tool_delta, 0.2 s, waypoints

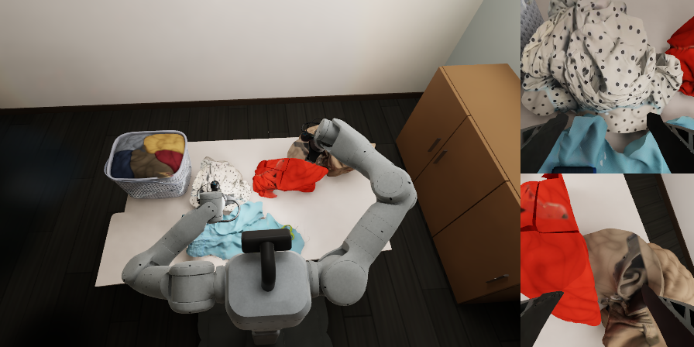R 211 1048 801, -15 91 40, 35 -33 88, 82. L -180 1142 619, -3 82 58, 100 0 6, 82. Camera 1309, 0 84 54, 100 0 0

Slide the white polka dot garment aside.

R554485528499496491500 L500500500499501500500
